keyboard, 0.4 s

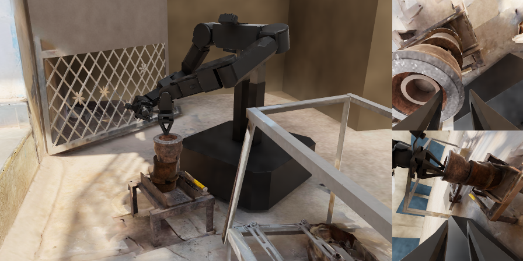R -238 562 1722, 45 24 -86, -44 90 2, 25. L -134 549 1495, -1 100 -1, -6 0 100, 35. Base. Camera 989, 0 34 94, 100 0 0

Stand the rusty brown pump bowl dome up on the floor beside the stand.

R> x1 L> d2 f7 w1
